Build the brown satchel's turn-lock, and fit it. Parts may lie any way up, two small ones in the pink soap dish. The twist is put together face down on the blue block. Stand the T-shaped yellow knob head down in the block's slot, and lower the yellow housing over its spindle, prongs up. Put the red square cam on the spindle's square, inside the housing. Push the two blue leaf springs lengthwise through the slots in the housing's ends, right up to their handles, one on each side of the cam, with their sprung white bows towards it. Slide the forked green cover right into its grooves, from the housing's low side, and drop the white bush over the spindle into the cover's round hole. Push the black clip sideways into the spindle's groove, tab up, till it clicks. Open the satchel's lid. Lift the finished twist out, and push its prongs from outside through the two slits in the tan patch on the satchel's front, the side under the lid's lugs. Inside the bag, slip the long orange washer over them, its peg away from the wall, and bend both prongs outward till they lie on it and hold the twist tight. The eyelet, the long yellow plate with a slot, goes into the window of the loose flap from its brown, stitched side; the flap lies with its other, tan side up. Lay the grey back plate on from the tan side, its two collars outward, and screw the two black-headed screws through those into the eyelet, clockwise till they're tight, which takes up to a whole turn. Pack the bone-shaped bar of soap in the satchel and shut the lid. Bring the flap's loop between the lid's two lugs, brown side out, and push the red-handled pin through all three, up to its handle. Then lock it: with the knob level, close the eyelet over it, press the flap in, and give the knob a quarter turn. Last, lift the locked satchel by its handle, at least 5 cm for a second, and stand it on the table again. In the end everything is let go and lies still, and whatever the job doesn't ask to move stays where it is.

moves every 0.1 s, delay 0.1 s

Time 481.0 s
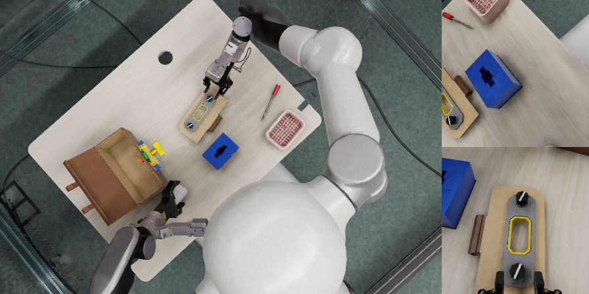C586 R497842317461565435415501552032e565746319 L475824238533582547520542412066e427727145

L491516475497483489500
L490517475497483490500
L491517476497484490500
L491518477497483489500
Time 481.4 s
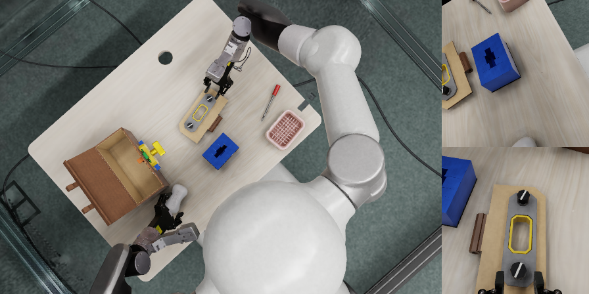C586 R497842317461565435414501552032e564746319 L471829230534578553547535419066e430725139

L491519479497483489500
L491520479496484489500
L491520480496484490500
L490520481496484490500
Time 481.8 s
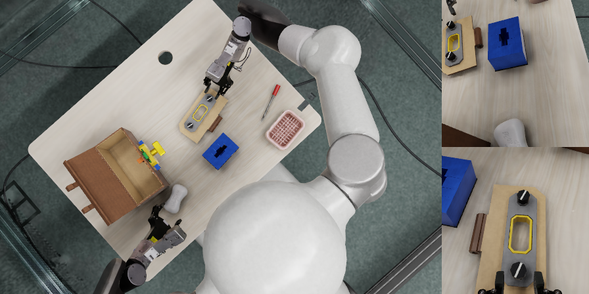C586 R497842317461565435414501552032e564746319 L467836223532575558570523432066e432724137

L492519483496485490500
L494516486497487492500
L497513489498490493500
Re495497500 L499508493498495496500
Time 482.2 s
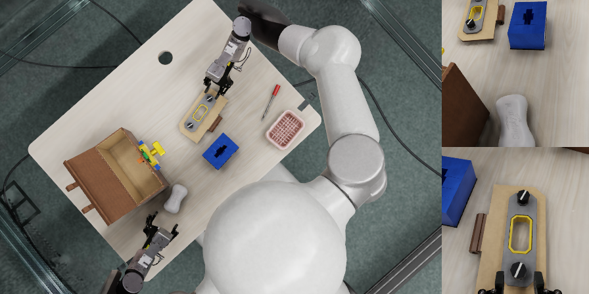C586 R497842317461565435414501552032e564745319 L463842217529573562585511448066e432726137

Re494497501 L499507494499496497500
L499507495499495496500
L499508494498495496500
L500506495499496497500
